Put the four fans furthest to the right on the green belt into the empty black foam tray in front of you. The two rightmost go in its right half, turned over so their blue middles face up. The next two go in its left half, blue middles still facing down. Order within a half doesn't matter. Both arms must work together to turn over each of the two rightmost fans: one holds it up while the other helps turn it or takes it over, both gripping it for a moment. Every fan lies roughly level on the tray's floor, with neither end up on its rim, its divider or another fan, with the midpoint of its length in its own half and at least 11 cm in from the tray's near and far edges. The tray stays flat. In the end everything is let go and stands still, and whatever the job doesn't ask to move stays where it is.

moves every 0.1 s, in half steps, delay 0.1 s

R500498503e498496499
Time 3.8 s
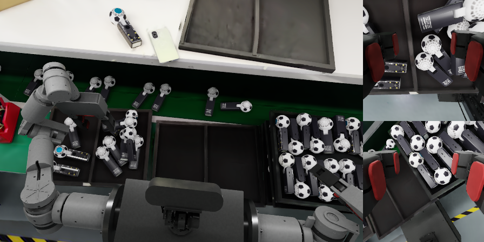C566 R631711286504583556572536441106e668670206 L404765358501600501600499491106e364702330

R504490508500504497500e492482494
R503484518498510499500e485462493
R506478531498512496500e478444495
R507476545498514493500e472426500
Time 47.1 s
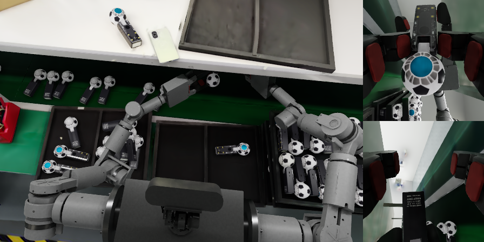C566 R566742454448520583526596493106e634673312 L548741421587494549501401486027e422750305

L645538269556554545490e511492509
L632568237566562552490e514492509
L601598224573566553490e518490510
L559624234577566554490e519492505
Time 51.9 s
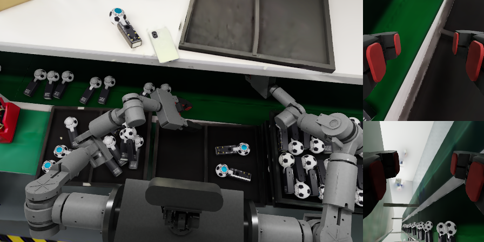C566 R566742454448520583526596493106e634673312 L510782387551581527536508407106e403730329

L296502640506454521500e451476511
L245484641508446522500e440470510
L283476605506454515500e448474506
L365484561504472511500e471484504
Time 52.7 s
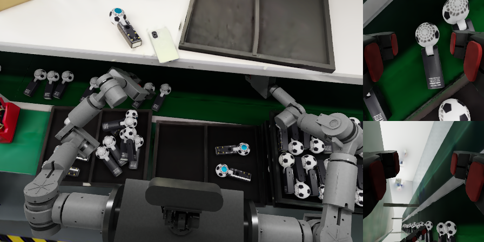C566 R566742454448520583526596493106e634673312 L450780424517586548571523433106e389723332

hold
L491540489491490492500e491514489
L473612470472470477500e474534475
L468628463468466473500e472536471
L481570479483482486500e484518484
L497516495495496496500
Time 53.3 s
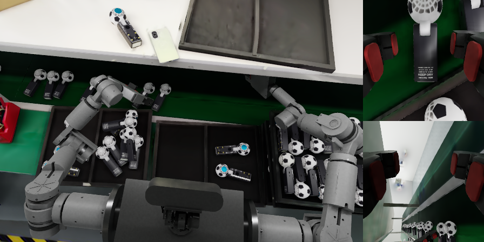C566 R566742454448520583526596493106e634673312 L445799419521590538583504444106e385728328

hold
hold
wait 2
L499500502500500500460
L500500500500500500460
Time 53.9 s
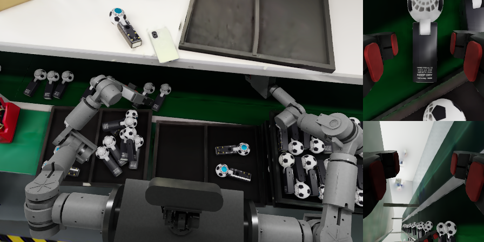C566 R566742454448520583526596493106e634673312 L446799419522590537583502444080e384728327

L500500500500500500460
L500500500500500500460
L500500500500500500467
L500500500500500500482
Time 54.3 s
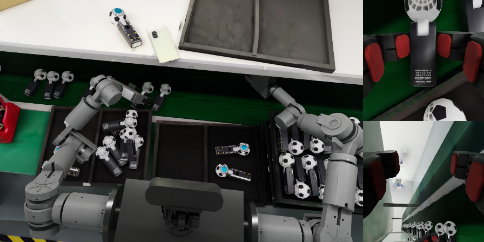C566 R566742454448520583526596493106e634673312 L445800419522590537583503444027e384728328

L500500500500500500485
L500500500500500500485
L500500500500500500485
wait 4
L500500500500500500540
L500500500500500500540
L500500500500500500540
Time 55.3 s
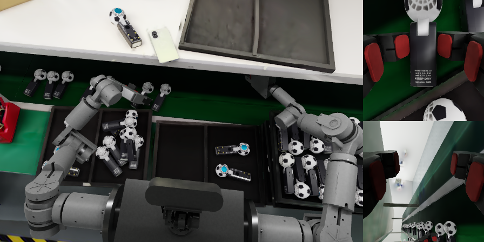C566 R566742454448520583526596493106e634673312 L445800419522590537583503444044e384728327

L500500500500500500540
L500500500500500500540
L500500500500500500519
L500500500500500500512
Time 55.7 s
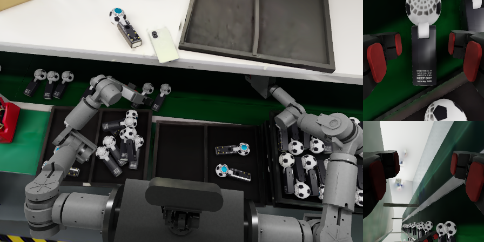C566 R566742454448520583526596493106e634673312 L445799419522590537583503444100e384728328

L500500500500500500508
hold
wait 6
L499502502e499498502
L497504503500498500500e496494502
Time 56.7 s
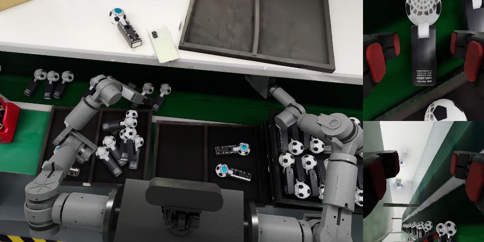C566 R566742454448520583526596493106e634673312 L445799419522590537583503444106e384728328

L499504502e496494505
Le497496503
hold
hold
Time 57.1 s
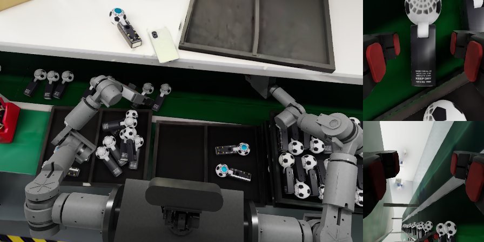C566 R566742454448520583526596493106e634673312 L446800419522590537583502445106e383728328

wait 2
L499500502499500502460
L500500500499500502460
L500500500500500500460
L500502500500500500460
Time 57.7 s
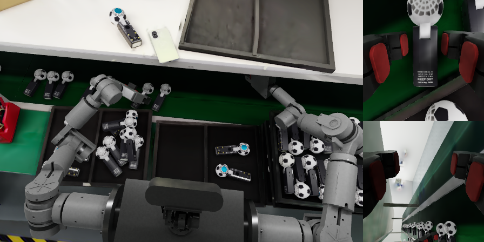C566 R566742454448520583526596493106e634673312 L445800420521590537583503445071e384727328

L500500500500500500467
L500500500500500500481
L500500500500500500483
L500500500500500500483
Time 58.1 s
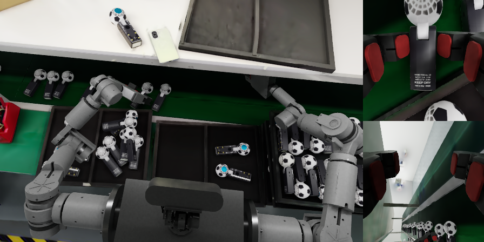C566 R566742454448520583526596493106e634673312 L445800420522590537583503445027e384727328

L500500500500500500483
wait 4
L522480502504504498490e500494503
L580426504514518493490e497478513
L647366490523536485490e494456523
L695322455528554482490e491438529
L707318400530562483490e490428531
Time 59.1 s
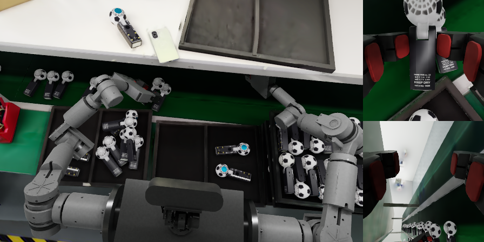C566 R566742454448520583526596493106e634673312 L467781417535584542572504431027e383721331

L690340351526564485490e488426527
L651380326518560491490e489430522
L603422341513548497490e494442516
L555460394508530499490e495464509
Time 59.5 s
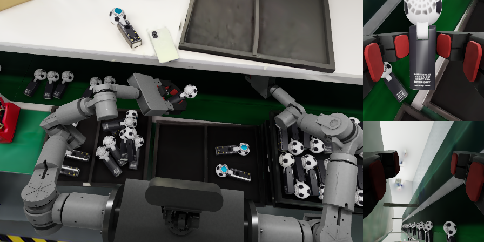C566 R566742454448520583526596493106e634673312 L501753391558574535541511409027e381708336

L519486459503512500490e496486502
L501498493
L499500502
hold
